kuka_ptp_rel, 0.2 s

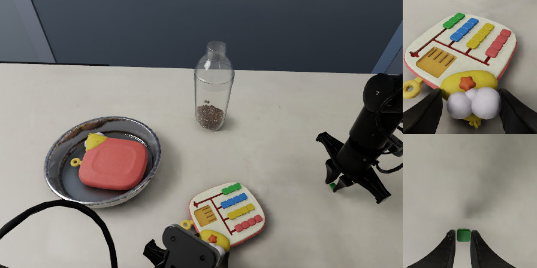R joints 6 110 -62 0 53 66, 323 -291 28, 1 1 -100, -89 -45 -1, 13. L joints -82 121 -34 -61 -53 6, 175 -24 25, 74 -44 -51, -51 -86 1, 55. Camera 0 7 509, 68 -2 -73, 3 -100 4

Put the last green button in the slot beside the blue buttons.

R: PTP_REL {A1 4.11, A2 0.43, A3 -1.67, A4 1.47, A5 0.20, A6 2.94}
R: GRIP(0.0)
L: GRIP(14.3)
